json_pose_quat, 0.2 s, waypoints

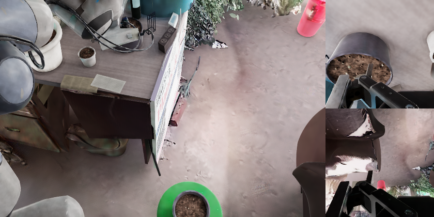R 348 -389 578, 49 0 -87, 1 100 1, 88. L 688 524 389, 29 29 -91, -73 69 -1, 88. Camera 48 36 1111, 49 21 -84, 39 -92 0
{"right": {"position": [0.348, -0.389, 0.578], "rotation": [0.255, 0.006, 0.967, 0.003], "gripper": 0.088}, "left": {"position": [0.688, 0.524, 0.389], "rotation": [0.195, -0.388, 0.897, 0.079], "gripper": 0.088}}

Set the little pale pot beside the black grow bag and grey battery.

{"left": {"position": [0.645, 0.539, 0.395], "rotation": [0.187, -0.388, 0.899, 0.081]}}
